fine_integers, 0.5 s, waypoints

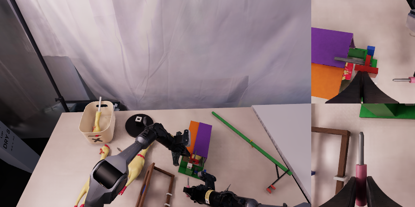R 168 -97 70, 41 47 -78, -12 -82 -56, 12. L 302 -98 171, -13 -68 -72, -98 21 -2, 0. Camera -63 51 894, 70 -1 -71, -3 -100 -2
16843,-9746,7048,-25189,3186,-4994,1216,30215,-9793,17065,15524,-19308,6488,0

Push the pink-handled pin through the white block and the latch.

18688,-8412,10071,-22351,5517,-5041,0,30218,-9791,17067,15520,-19314,6486,0
